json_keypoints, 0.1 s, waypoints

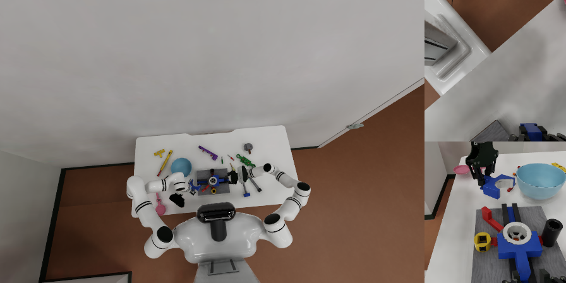R 289 -101 105, 1 70 -71, 100 -1 0, 30. L 232 152 103, -2 -7 -100, 64 77 -6, 18. Camera 74 11 1396, 36 -2 -93, -10 -100 -1
{"right": {"points": [287.6, -185.7, 190.2, 263.9, -101.2, 104.6, 313.9, -101.8, 104.8]}, "left": {"points": [234.0, 160.5, 223.2, 243.9, 166.8, 102.3, 219.6, 137.8, 104.7]}}

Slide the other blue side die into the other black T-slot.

{"right": {"points": [287.5, -185.8, 189.9, 263.3, -101.0, 104.6, 314.5, -101.6, 104.8]}, "left": {"points": [250.6, 156.2, 221.9, 257.6, 156.1, 101.7, 240.9, 145.1, 102.4]}}
